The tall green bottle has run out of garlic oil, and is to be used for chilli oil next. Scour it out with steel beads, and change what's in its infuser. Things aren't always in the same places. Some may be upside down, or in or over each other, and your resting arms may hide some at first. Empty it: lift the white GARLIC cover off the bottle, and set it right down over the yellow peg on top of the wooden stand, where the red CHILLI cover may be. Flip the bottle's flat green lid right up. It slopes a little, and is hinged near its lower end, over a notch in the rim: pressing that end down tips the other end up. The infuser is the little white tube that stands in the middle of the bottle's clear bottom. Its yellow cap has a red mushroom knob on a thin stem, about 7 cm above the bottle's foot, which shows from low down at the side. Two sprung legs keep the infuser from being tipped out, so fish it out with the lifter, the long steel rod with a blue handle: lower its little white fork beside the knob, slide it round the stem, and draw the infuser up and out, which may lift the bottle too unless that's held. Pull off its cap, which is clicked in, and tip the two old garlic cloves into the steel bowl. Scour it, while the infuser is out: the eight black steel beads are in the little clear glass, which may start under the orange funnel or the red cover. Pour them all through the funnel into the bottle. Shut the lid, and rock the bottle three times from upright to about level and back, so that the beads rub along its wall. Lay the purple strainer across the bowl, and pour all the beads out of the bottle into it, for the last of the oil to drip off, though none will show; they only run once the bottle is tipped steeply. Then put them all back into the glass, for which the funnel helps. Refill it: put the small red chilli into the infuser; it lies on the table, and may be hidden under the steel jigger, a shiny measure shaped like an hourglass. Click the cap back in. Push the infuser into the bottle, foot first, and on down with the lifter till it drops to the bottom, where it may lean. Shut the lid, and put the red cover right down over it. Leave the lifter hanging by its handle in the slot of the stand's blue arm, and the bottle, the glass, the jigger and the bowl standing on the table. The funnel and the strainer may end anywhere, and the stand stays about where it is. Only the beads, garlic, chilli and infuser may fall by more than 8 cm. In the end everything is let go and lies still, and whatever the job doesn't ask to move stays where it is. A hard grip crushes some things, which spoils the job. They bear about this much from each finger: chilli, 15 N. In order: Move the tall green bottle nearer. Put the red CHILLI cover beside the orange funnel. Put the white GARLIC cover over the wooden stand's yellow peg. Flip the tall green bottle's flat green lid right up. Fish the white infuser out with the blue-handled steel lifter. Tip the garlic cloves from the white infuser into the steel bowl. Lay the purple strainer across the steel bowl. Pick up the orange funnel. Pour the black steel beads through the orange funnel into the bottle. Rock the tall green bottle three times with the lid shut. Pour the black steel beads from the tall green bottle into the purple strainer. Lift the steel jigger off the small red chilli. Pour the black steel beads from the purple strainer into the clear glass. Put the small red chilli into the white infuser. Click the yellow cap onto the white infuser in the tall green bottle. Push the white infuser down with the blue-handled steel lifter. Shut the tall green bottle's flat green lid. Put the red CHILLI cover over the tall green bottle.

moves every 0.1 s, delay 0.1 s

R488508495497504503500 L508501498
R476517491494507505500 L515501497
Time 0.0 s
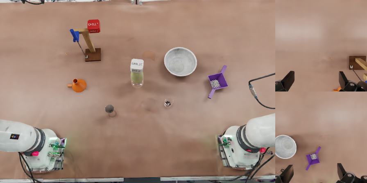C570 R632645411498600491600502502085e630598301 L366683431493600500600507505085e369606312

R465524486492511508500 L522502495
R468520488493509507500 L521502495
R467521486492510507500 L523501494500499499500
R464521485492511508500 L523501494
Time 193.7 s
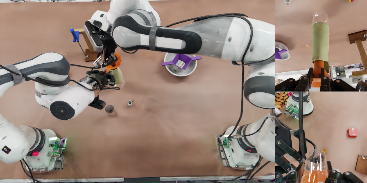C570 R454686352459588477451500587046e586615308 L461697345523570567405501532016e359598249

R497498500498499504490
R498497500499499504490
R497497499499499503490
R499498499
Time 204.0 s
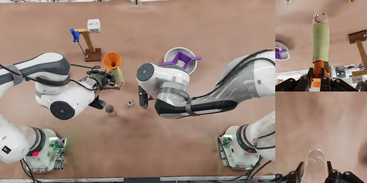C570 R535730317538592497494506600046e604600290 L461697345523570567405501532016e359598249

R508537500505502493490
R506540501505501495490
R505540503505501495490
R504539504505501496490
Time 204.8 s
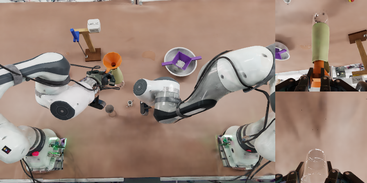C570 R539752315547588498497504600046e592607301 L461697345523570567405501532016e359598249

R497517508505500500490
R498515508505499500490
R498511508504499500490
R498510508504499500490
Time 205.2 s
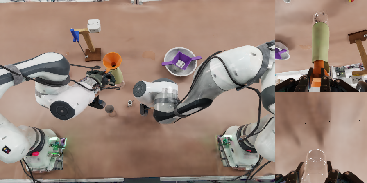C570 R539756315547588498497504600046e590610303 L461697345523570567405501532016e359598249

R498510508504499500490
R498510508505499500490
R498510508505500500490
R498508507505500500490
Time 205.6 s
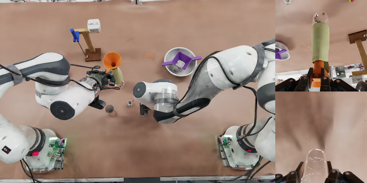C570 R539759315547588498497504600046e588611304 L461697345523570567405501532016e359598249

R498505508504499500490
R498502508504499500490
R499501508504499500490
R499501508504499500490
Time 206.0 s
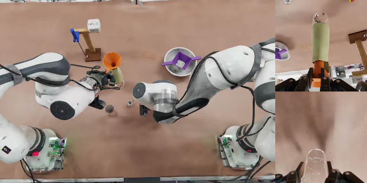C570 R539760315547588498498504600046e588612304 L461697345523570567405501532016e359598249

R499501508504499500490
R499501506504499500490
R499501504
hold
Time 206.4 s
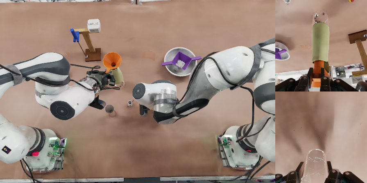C570 R538760316548588501497501600046e587612304 L461697345523570567405501532016e359598249

hold
hold
hold
hold
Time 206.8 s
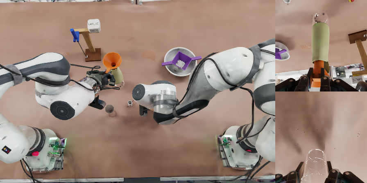C570 R538760317548588502497500600046e587612304 L461697345523570567405501532016e359598249

hold
hold
hold
R501500499500500500526
R501500499500500500526
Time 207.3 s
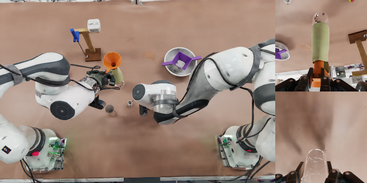C570 R538760317547588502497500600046e587612304 L461697345523570567405501532016e359598249

R501500499500500500526
R501500499500500500519
R501500498499500500506
R501500498
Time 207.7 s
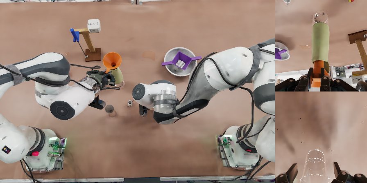C570 R538760317547588502496500600072e587612304 L461697345523570567405501532016e359598249

R501499498
R501499499
R501499499
hold
R501499499
R501499499
R490478498
R479457498
R470439499499504500500
R466428500498507501500
R474442501496513501500
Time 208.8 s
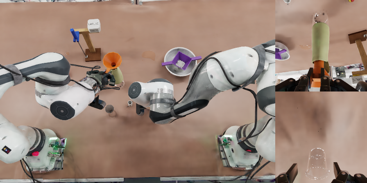C570 R531749316547588501500499600072e589610302 L461697345523570567405501532016e359598249

R484460502494519501500
R492478503493523501500
R496488505493526501500
R495491506493528500500
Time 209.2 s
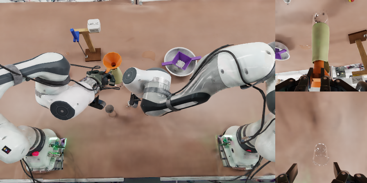C570 R527740317543589487519505598072e592608301 L461697345523570567405501532016e359598249

R493491506493529500500
R490490507492529499505
R487490508492528499505
R485491509491528499506
